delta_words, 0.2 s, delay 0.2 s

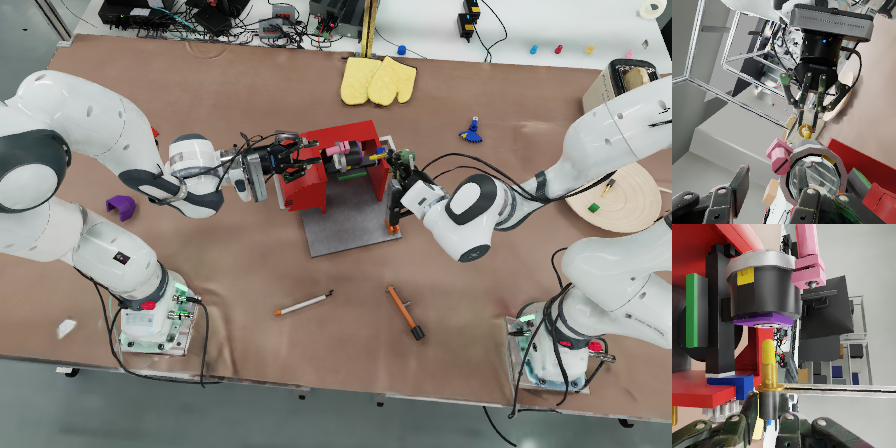R 154 862 622, -39 26 88, -7 -96 25, 18. L -42 828 608, 97 0 23, 11 89 -44, 40. Camera 1110, 1 90 44, 100 -1 0

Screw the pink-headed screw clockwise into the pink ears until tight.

R right 0 tipaway 0 close 18 L right 7 down 2 near 4 tipnear 8 ccw 1 tipright 2 close 1
